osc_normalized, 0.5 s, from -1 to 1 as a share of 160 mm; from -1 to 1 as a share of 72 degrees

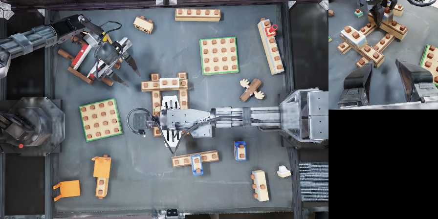R 3 -7 44, -2 1 -100, -100 0 2, 31. L 145 121 87, -65 -60 -48, -69 73 2, 43. Camera -8 15 856, 7 1 -100, -3 -100 -1

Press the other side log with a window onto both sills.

[0.008, -0.029, -0.109, -0.010, -0.001, 0.002, 1.00, 0.000, 0.000, 0.000, 0.000, 0.000, 0.000, -0.37]
